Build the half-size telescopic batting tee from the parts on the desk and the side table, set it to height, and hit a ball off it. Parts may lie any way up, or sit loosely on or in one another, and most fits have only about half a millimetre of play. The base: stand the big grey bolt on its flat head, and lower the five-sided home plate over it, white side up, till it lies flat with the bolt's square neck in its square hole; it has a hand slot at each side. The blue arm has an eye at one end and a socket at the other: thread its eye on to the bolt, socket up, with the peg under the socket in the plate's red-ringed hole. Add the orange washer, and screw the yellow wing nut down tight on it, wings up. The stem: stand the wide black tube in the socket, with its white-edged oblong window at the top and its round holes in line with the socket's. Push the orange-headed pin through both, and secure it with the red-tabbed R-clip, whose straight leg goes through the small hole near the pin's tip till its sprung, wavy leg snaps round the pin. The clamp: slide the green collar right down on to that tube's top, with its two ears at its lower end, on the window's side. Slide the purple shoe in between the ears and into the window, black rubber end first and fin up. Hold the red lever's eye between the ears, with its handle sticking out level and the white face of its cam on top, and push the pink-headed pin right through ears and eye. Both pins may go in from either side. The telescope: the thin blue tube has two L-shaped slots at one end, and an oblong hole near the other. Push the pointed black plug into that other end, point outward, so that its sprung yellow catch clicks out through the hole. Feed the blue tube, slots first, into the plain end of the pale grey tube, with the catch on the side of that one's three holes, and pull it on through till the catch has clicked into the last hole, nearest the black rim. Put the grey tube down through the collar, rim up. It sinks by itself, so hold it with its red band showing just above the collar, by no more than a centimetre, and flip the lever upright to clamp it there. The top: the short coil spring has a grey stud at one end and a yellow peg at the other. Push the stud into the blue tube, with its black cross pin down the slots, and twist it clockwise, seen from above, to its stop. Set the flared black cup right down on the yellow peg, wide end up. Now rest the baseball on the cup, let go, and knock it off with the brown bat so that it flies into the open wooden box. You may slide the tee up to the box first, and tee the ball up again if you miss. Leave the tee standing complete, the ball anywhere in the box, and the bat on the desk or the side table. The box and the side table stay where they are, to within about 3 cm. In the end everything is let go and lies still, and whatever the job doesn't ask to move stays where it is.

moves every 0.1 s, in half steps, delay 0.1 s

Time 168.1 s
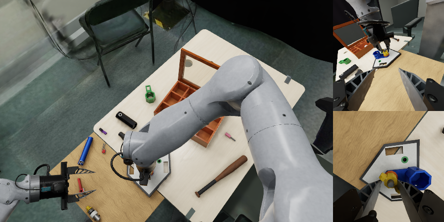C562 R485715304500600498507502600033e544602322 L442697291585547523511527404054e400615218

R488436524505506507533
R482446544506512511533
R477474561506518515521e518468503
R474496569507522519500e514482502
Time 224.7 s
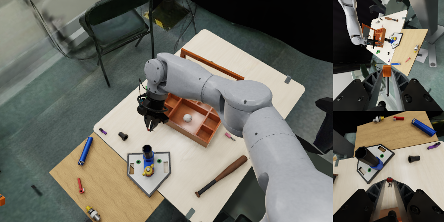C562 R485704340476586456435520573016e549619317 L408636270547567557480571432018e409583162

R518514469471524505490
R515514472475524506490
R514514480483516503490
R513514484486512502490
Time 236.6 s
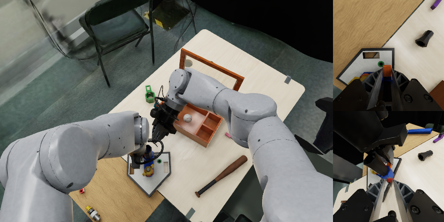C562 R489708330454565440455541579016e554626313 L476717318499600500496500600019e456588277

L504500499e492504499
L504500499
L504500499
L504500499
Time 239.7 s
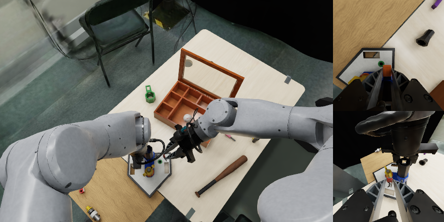C562 R499697312426562473475513596016e600612299 L477717318499600500496500600018e455588276

R473502516517526519490
R466512523515520517490
R469516515512514512490
R478516510507512507490
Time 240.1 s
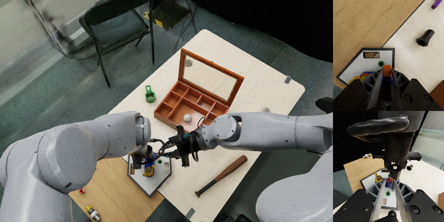C562 R494697316416554494491498600016e603612296 L477717318499600500496500600018e455588276

R485518504503506505490
R492520501503504505490
R493520503
R496514499
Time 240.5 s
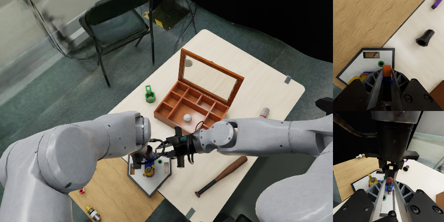C562 R492700318414551500497494600016e601616296 L477717318499600500496500600018e455588276

R496512499
R498514498
R499516496
R499516496
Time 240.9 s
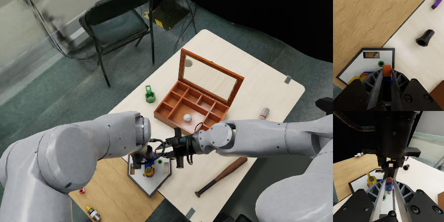C562 R491703318414551501497494600016e600618296 L477717318499600500496500600018e455588276

R498512498
R498506498
hold
hold
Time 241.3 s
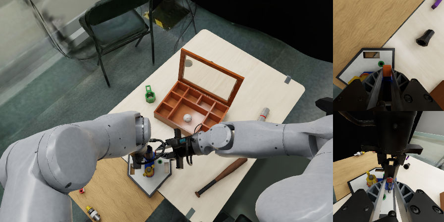C562 R491705318414551500497494600016e599619296 L477717318499600500496500600018e455588276

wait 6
R504502499502500502490
R505502495
R505506497
R502506500
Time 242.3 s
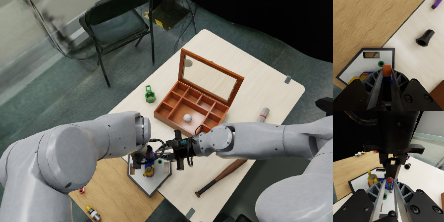C562 R491705317413550500497493600016e599619295 L477717318499600500496500600018e455588276

R502504502
hold
hold
hold
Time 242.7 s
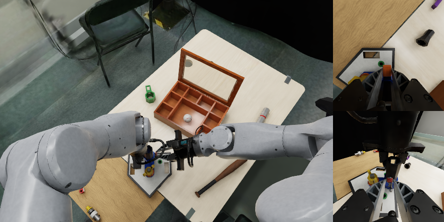C562 R492706317413550501497493600016e599619295 L477717318499600500496500600018e455588276

R500500500498502502490
R500502502
R500506502498502500490
R500506502
R500506500
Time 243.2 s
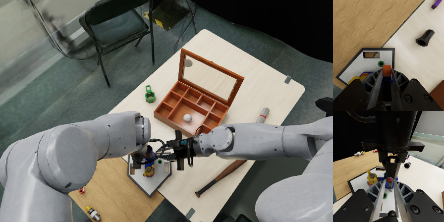C562 R492706317413549501498494600016e599620295 L477717318499600500496500600018e455588276

R500508500
R500510498
R500512498
R502512498
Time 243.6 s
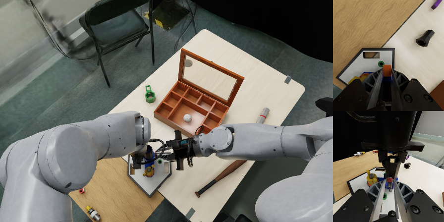C562 R491707317413548501498494600016e598620295 L477717318499600500496500600018e455588276

R504512499
R504510499
R506510499
R506510499
R506510499
R506510499
R506510499
R506510499
R506510499
R506510499
R506510499
R506510499
R506504499
R506496499
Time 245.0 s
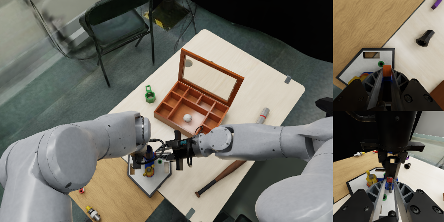C562 R491707317412548501498494600016e598621295 L477717318499600500496500600018e455588276

R504496499
R502496500
hold
hold
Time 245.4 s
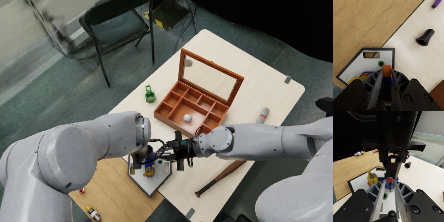C562 R492707317413549501498495600016e598620295 L477717318499600500496500600018e456588276

R500498502500500502490
hold
R500498502499500504490
R500498502499500506490
R500500502499500506490
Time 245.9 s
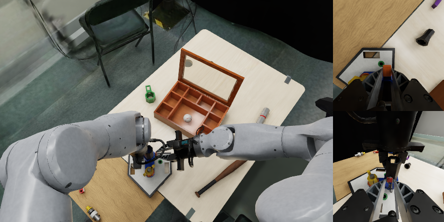C562 R492706317412547500498495600016e598620295 L477717318499600500496500600018e456588276

hold
R498498500499500504490
R498496502501500506490
R500500502
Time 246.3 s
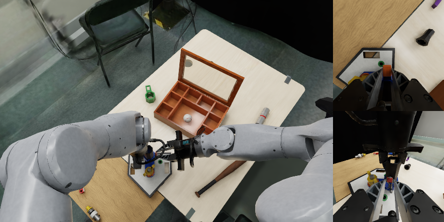C562 R492706317410544500498495600016e598621295 L477717318499600500496500600018e456588276

R500502500499500504490
hold
hold
hold
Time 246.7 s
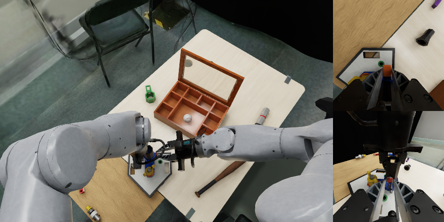C562 R492706317410543500498495600016e598622295 L477717318499600500496500600018e456588276

hold
R500502502
R500504502502502500490
R500506500
R498506498
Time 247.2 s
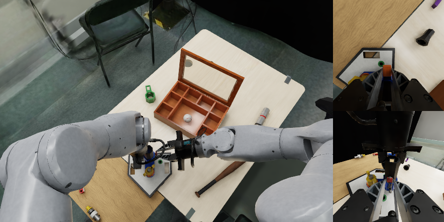C562 R492707318409542501499494600016e598622295 L477717318499600500496500600018e456588276

R498508498
R500510498
R503512496
R503512494
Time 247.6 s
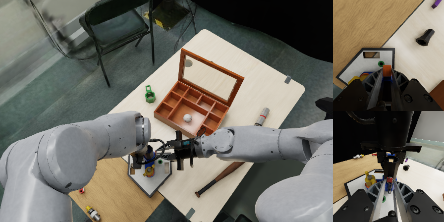C562 R491707318409541502499494600016e597623294 L477717318499600500496500600018e456588276

R503510494
R503508494
R503508492
R503506492
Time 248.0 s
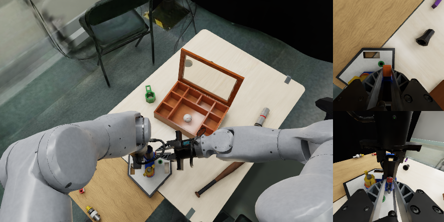C562 R491708318409541502499494600016e597623294 L477717318499600500496500600018e456588276

R503506492
R503506492
R503508492
R503508492
R503506494
R503506494
R503506492
R503506492
R503506494
R503498494
R503490494
R503492494
R501496496
hold
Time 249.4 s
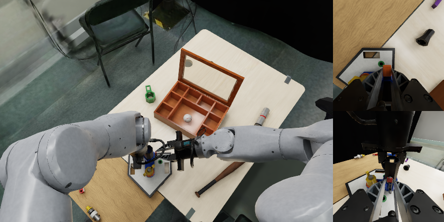C562 R491707318409542501499494600016e597622294 L477717318499600500496500600018e456588276

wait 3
R500500498502498498490
hold
R500504500
R502506502
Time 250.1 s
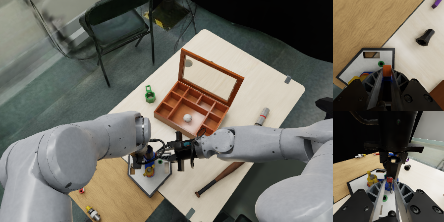C562 R491707317410543501498494600016e598622294 L477717318499600500496500600018e456588276

R502508502
R502512500
R502514500
R504516501
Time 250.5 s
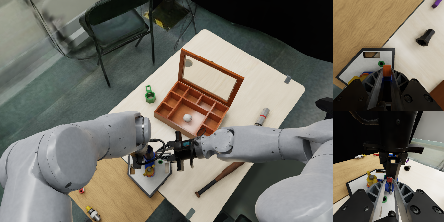C562 R491707317409541501498493600016e597623294 L477717318499600500496500600018e456588276

R506516501
R506514499
R508514499
R508514499
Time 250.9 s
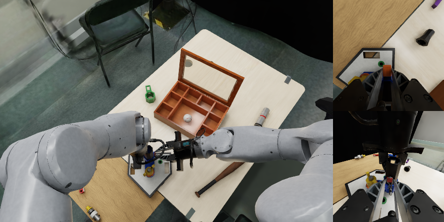C562 R490707317409541501498493600016e597623294 L477717318499600500496500600018e456588276

R508514499
R508514499
R508514499
R508514499
R508514499
R508514499
R508514499
R508514499
R508514499
R508506499
R508498499
R508498499
R504500501
hold
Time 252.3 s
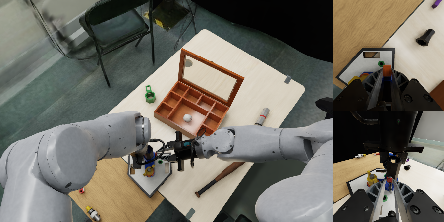C562 R492707317410543501498493600016e598622294 L477717318499600500496500600018e456588276

hold
hold
R498496502
R500494502502502502490
R500494502
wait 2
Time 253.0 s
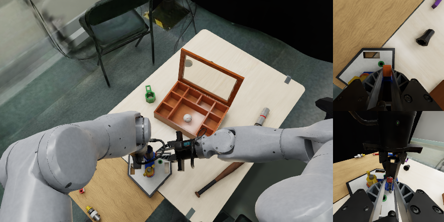C562 R492706317409542502499493600016e598622294 L477717318499600500496500600018e456588276

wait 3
R498502502
R498506502
R498508500
R498506500
R500508498
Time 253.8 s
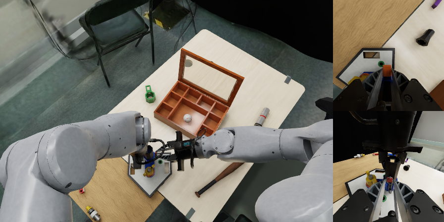C562 R491707317409542502499492600016e597622294 L477717318499600500496500600018e456588276

R500510498
R500512498
R501512496
R503510494
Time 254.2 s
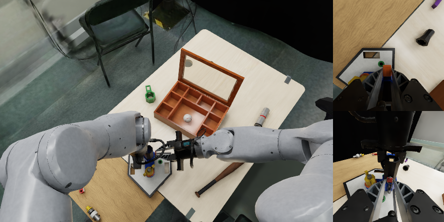C562 R491707318409541502499492600016e597623294 L477717318499600500496500600018e456588276

R503508494
R503508494
R503508494
R503508494
R503506494
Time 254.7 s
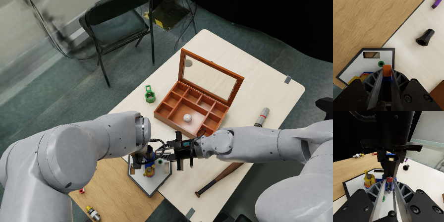C562 R491708318409541503499492600016e597623294 L477717318499600500496500600018e456588276

R503504494
R503504494
R503504494
R501504494
R501504494
R503504494
R503504494
R501504494
R501504494
R503496494
R503488494
R501490496
R499494496
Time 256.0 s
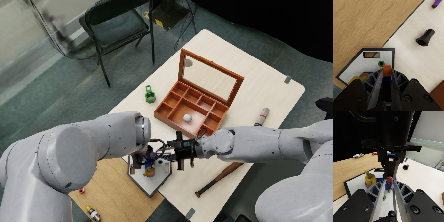C562 R492707318409542503499492600016e597623294 L477717318499600500496500600018e456588276

R496496497
R496496497
R498496498
R498496498
R498498500
hold
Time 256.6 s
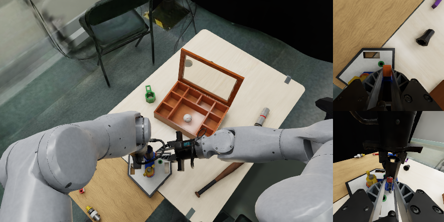C562 R492707317409542502499492600016e598622294 L477717318499600500496500600018e456588276

hold
R498500500
R500502500500498500490
R500504500
R498506500
R498508500
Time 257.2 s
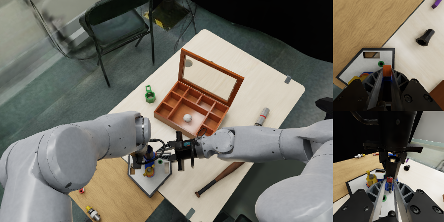C562 R491707317409542501498492600016e597622294 L477717318499600500496500600018e456588276

R500510500
R502512498
R503514496
R503510494
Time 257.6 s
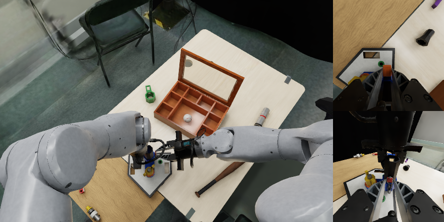C562 R491708318409541502498492600016e597623294 L477717318499600500496500600018e456588276

R501506494
R501506492
R501506492
R501504492
R501504492
R501506492
R501506494
R501504492
R501504492
R501506492
R501506494
R501504492
R501500492
R501496494
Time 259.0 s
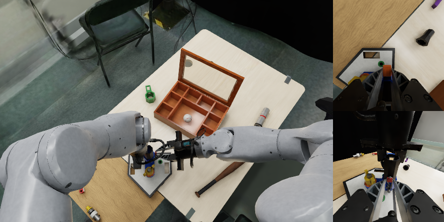C562 R491708318409541502498492600016e597623294 L477717318499600500496500600018e456588276

R501492494
R501488494
R499490494
R497494495
